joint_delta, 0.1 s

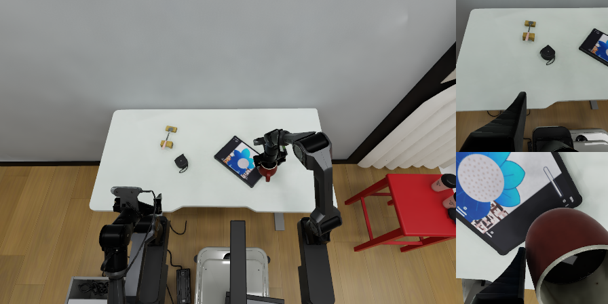R joints 22 127 -66 -3 40 15, 313 -167 97, -7 -3 -100, 18 -98 2, 90. L joints 0 1 -26 0 74 1, 82 308 334, 73 -6 -68, -4 -100 4, 100. Camera -194 20 1196, 46 0 -89, 0 -100 0

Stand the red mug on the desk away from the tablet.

R401422612492433505493
